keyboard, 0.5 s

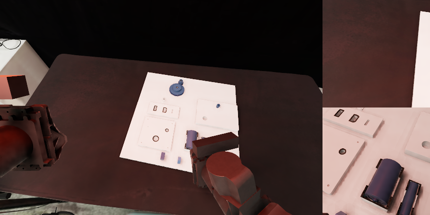R 115 487 108, -18 64 74, 97 0 24, 30. L -214 315 112, -2 67 74, 100 1 2, 25. Camera 528, 1 85 53, 100 -1 0

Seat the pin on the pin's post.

R> a1 f12 s1 e1 x1
